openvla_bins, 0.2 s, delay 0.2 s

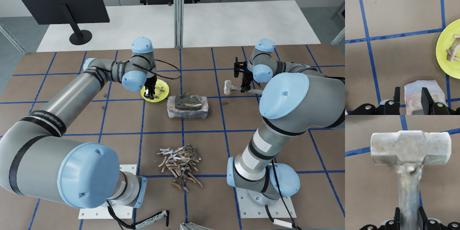R 409 -152 1068, 2 50 87, 17 -85 49, 26. L -102 -100 922, 3 49 87, 17 -86 48, 30. Camera 975, -3 -49 -87

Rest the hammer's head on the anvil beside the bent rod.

91 132 117 128 124 122 0 128 128 128 128 128 128 87
